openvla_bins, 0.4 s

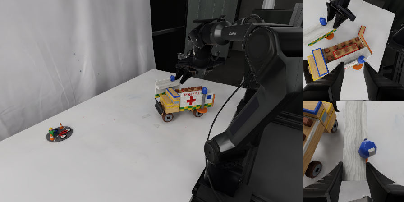R 152 -113 995, -50 86 6, -52 -35 78, 39. L 195 -119 738, 19 35 92, 98 0 -20, 35. Camera 497, 0 -88 -47

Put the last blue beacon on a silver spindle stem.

164 122 110 127 151 141 0 130 132 123 129 127 126 91
